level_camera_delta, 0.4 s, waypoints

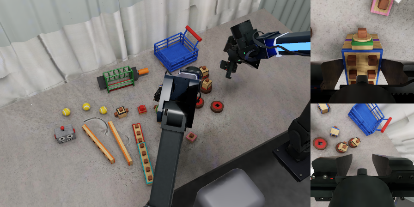R 247 818 811, -25 77 58, 30 -51 81, 45. L 71 982 663, -22 97 12, -48 0 -88, 63. Camera 1037, 0 81 59, 100 1 0

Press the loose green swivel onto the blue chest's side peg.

R500500500500500500501 L500500500499501500465
